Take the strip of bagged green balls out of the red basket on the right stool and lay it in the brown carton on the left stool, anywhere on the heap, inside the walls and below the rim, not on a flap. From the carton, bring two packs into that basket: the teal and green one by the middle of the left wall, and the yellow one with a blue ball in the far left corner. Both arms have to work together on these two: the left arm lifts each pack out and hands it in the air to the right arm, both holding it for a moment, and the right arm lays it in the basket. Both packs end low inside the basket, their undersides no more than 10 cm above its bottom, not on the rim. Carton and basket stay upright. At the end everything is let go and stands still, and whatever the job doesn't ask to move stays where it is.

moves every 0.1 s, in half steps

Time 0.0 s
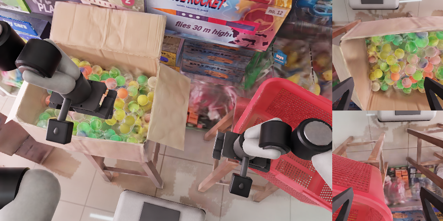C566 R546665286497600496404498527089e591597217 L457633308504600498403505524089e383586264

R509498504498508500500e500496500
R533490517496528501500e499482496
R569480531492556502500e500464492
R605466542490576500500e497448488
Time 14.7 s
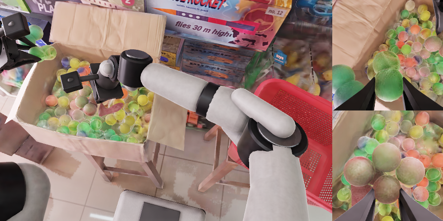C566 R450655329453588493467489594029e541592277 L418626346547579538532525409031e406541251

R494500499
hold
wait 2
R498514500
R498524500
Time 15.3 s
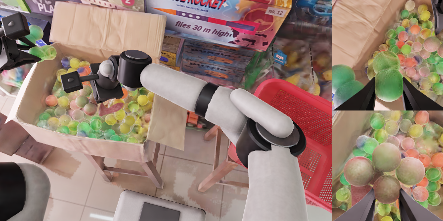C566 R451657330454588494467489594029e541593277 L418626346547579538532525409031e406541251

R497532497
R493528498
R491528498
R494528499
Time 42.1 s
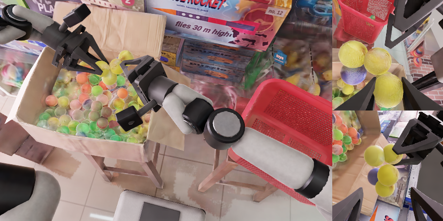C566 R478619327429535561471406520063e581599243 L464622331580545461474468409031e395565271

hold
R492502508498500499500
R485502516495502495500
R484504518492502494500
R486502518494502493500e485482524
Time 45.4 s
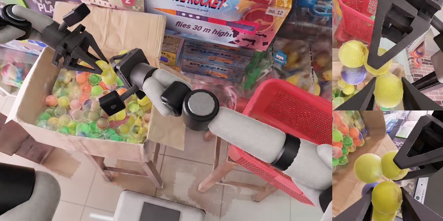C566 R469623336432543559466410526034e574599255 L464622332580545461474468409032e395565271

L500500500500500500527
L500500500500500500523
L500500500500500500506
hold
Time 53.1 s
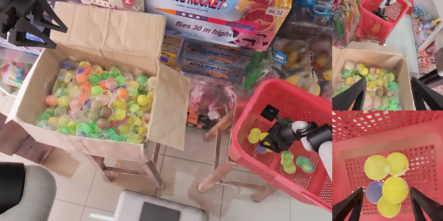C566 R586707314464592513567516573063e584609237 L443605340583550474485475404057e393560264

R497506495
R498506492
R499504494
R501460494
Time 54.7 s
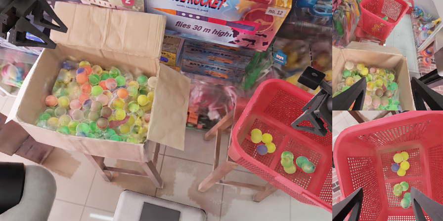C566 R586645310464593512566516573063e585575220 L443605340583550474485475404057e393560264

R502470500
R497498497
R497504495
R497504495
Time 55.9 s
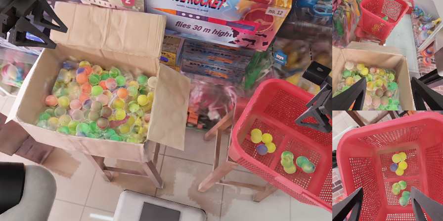C566 R586643310464593513567516573063e585574220 L443605340583550474485475404057e393560264

hold
hold
hold
hold
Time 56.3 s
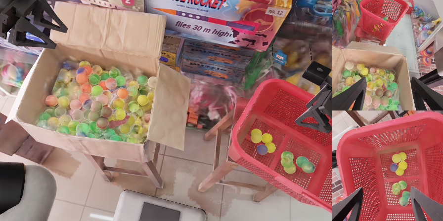C566 R586643310464593513567516573063e585574220 L443605340583550474485475404057e393560264

hold
hold
hold
hold
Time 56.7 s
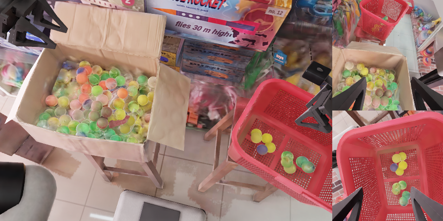C566 R586643310464593513567516573063e585574220 L443605340583550474485475404057e393560264

done
